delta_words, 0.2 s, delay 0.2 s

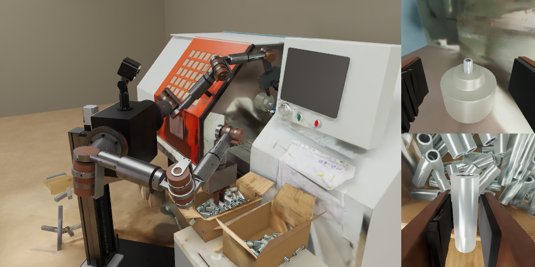R 71 689 1126, 0 100 0, 77 0 63, 18. L 447 455 2015, 29 89 35, -79 43 -43, 58. Base. Head 16 28. Camera 832, 0 34 94, 100 0 0

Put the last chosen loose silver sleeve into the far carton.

R right 45 up 47 near 49 cw 2 tipright 1 close 18 L right 0 tipaway 0 close 1 B500500500
